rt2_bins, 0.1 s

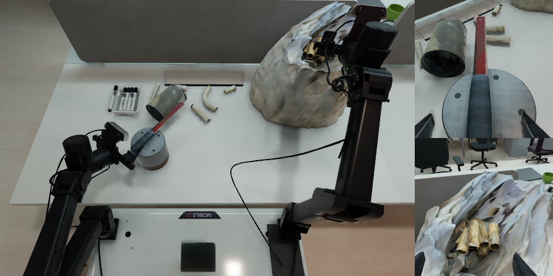R 404 -390 451, 94 -20 -28, -21 -98 0, 69. L 239 214 178, 72 -54 -43, -61 -79 -3, 69. Camera -158 -18 879, 51 -1 -86, 0 -100 1

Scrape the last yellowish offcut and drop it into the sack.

1 128 128 128 128 128 128 50 128 128 128 128 128 128 51
